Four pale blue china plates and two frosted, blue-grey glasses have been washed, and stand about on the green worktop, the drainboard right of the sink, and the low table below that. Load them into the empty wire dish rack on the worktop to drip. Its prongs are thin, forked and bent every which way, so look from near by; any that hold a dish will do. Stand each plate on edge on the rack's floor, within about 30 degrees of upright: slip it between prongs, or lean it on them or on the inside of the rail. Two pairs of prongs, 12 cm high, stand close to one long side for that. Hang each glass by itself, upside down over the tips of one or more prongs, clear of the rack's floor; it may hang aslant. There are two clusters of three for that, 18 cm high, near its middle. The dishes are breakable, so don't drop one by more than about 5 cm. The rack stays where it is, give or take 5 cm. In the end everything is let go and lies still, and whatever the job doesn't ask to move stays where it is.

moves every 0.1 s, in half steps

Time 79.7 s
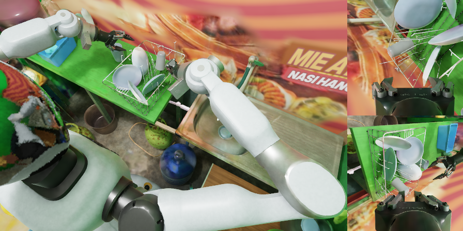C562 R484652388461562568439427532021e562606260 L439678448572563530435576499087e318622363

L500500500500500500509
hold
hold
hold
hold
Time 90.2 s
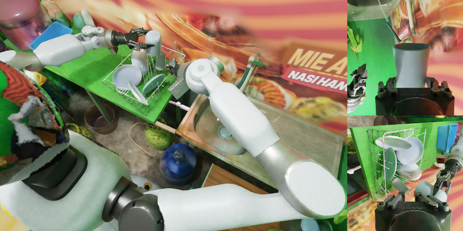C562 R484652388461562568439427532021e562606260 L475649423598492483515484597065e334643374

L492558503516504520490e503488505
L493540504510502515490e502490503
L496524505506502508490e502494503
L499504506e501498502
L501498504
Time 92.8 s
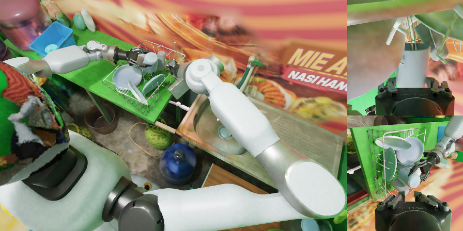C562 R484652388461562568439427532021e562606260 L469681426598502481519479596065e338651375

L496520501
L496522501
L496522501
L496516501498500501515
L496508498498500501515e498512494
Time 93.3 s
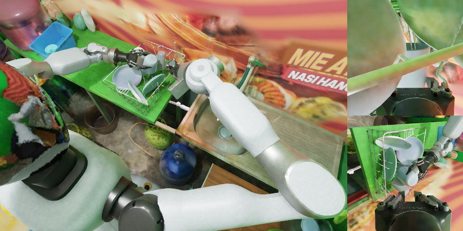C562 R484652388461562568439427532021e562606260 L468684427598502481518479596070e339653375

L498504497500500500514e497510495
L500508493501502502505
L502508492
L501508494
L501504497
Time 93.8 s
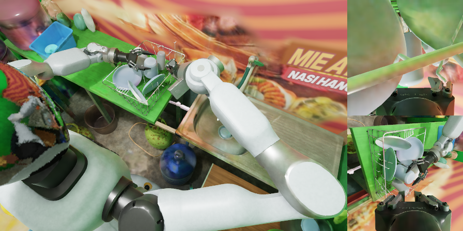C562 R484652388461562568439427532021e562606260 L468685426598502481519478596079e338653374

L493488500
L484470501
L477448506
L479440505
L476426504e471482486
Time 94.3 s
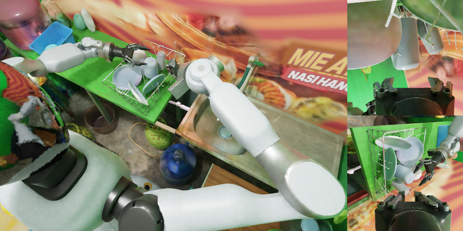C562 R484652388461562568439427532021e562606260 L464675427598503481519479596079e334649373

L473414504e468478485
L469408504
L471408503
L484442501
L496480498
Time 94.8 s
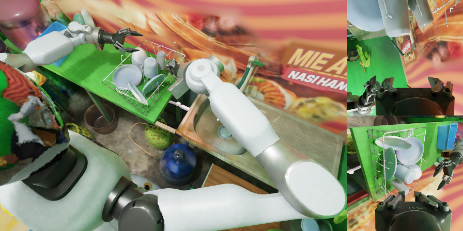C562 R484652388461562568439427532021e562606260 L458657428598502481519478596079e329644370

L501504494
hold
hold
hold
hold
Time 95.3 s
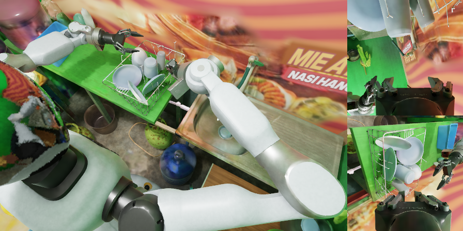C562 R484652388461562568439427532021e562606260 L458657428598502481519478596079e329644370

hold
hold
hold
hold
hold
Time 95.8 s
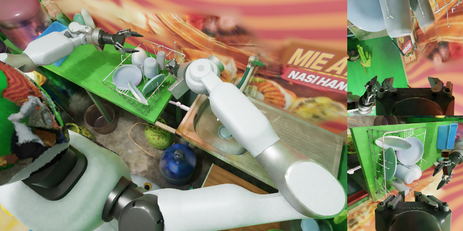C562 R484652388461562568439427532021e562606260 L458657428598502481519478596079e329644370

hold
hold
hold
hold
hold
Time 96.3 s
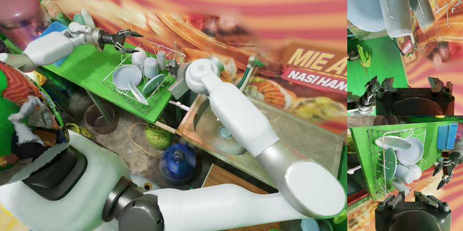C562 R484652388461562568439427532021e562606260 L458657428598502481519478596079e329644370

done
